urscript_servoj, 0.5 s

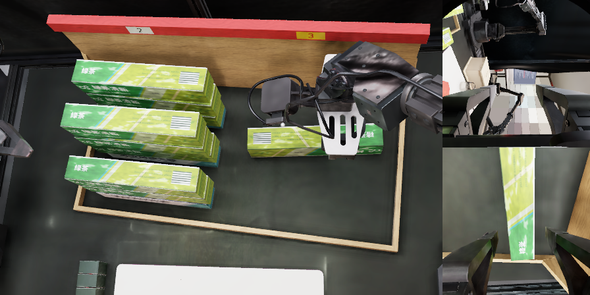R joints -47 3 27 4 55 -50, 248 -223 87, -1 8 -100, 100 0 -1, 53. L joints 71 -16 47 -90 87 32, 158 187 308, -27 -96 -1, 0 -1 100, 52. Camera -17 -214 850, 29 22 -93, 6 -98 -21
servoj([-0.8159, 0.0594, 0.4706, 0.0671, 0.9658, -0.8647]) # right
rq_move(0) # right
servoj([1.2373, -0.2791, 0.8274, -1.5627, 1.5128, 0.5670]) # left
rq_move(7) # left

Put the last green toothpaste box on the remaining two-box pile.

servoj([-0.8205, 0.0916, 0.4917, 0.0712, 0.9127, -0.8919]) # right
rq_move(2) # left
